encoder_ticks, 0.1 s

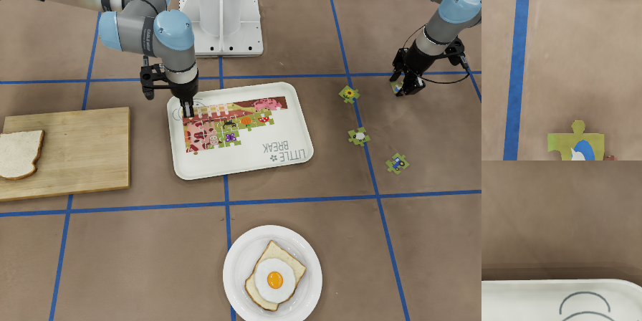R joints 20 -58 98 -88 103 160, 332 -104 17, 0 -1 -100, -99 -10 0, 0. L joints -28 -70 -108 -134 -109 -165, 264 534 13, -1 0 -100, 100 8 -1, 54. Camera 852 -40 828, -41 8 -91, 8 100 5
2280,1391,3163,1050,3216,3867,0,1724,1251,815,528,804,170,54

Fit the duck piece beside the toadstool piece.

2280,1391,3163,1050,3216,3867,0,1726,1247,820,525,806,168,55
